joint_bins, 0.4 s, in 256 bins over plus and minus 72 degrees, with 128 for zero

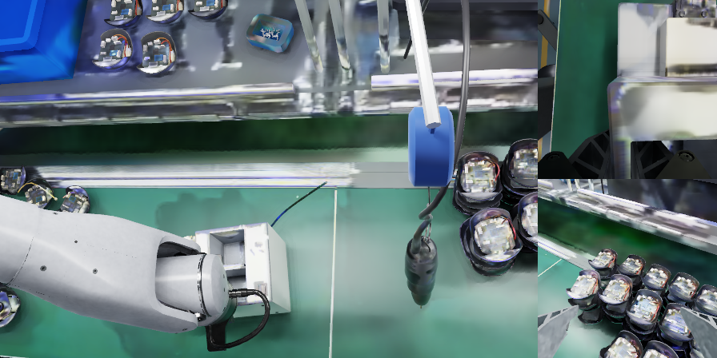R joints -3 41 -3 -98 61 10 63, 256 -506 301, 73 39 -56, 48 -88 2, 82. L joints -38 -79 51 -132 60 -39 -11, 212 67 117, -4 6 -100, 99 14 -3, 7. Camera 159 -199 966, 30 24 -92, 7 -97 -23

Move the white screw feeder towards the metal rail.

128 128 128 128 128 128 128 253 129 113 121 145 89 131 117 0
